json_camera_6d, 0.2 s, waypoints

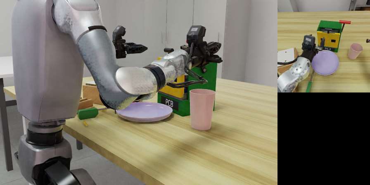R 214 -128 741, 78 -38 51, -59 -17 79, 0. L 6 -156 945, 92 -11 38, -40 -25 88, 62. Camera 291, 0 -97 -22
{"right": {"position": [0.214, -0.128, 0.741], "rotation": [0.209, 0.911, 0.356, -0.595, -0.171, 0.785], "gripper": 0.000}, "left": {"position": [0.006, -0.156, 0.945], "rotation": [0.002, 0.961, 0.278, -0.396, -0.254, 0.882], "gripper": 0.062}}

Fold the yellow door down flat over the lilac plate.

{"right": {"position": [0.214, -0.128, 0.741], "rotation": [0.208, 0.912, 0.354, -0.594, -0.170, 0.786], "gripper": 0.000}, "left": {"position": [0.036, -0.149, 0.938], "rotation": [-0.013, 0.970, 0.243, -0.402, -0.228, 0.887], "gripper": 0.062}}
